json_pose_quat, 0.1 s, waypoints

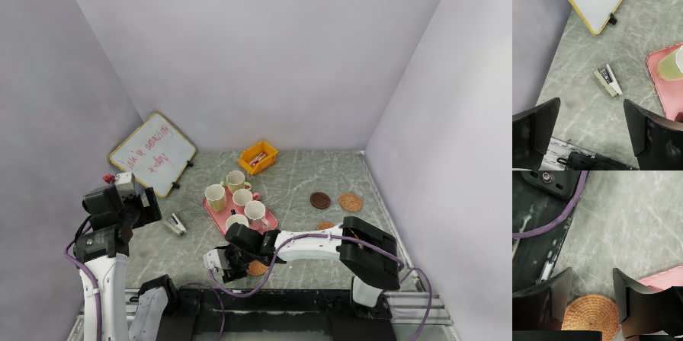R 102 119 61, -15 71 -69, 91 36 18, 56. L 212 383 240, 77 27 -58, 32 -95 -1, 87. Camera -120 8 816, 66 2 -75, 1 -100 -1
{"right": {"position": [0.102, 0.119, 0.061], "rotation": [0.273, -0.486, -0.780, -0.284], "gripper": 0.056}, "left": {"position": [0.212, 0.383, 0.240], "rotation": [0.079, -0.877, -0.144, -0.452], "gripper": 0.087}}

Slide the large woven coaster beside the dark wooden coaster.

{"right": {"position": [0.102, 0.114, 0.046], "rotation": [0.245, -0.503, -0.807, -0.190], "gripper": 0.055}, "left": {"position": [0.210, 0.383, 0.244], "rotation": [0.081, -0.875, -0.154, -0.452]}}
